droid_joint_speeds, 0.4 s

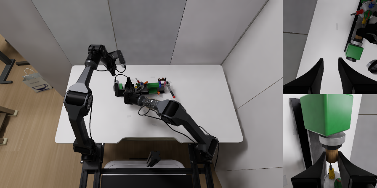R joints 58 141 -109 -54 47 -4, 404 109 77, 69 5 -72, 72 6 69, 21. L joints -10 113 -106 -8 68 62, 461 196 232, 29 -18 -94, -91 -36 -21, 27. Camera -126 32 1012, 46 0 -89, 0 -100 0

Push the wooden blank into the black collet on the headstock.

[0.02, 0.04, -0.06, 0.02, 0.03, -0.02, 0.89, 0.00, 0.00, 0.00, 0.00, 0.00, 0.00, 0.69]
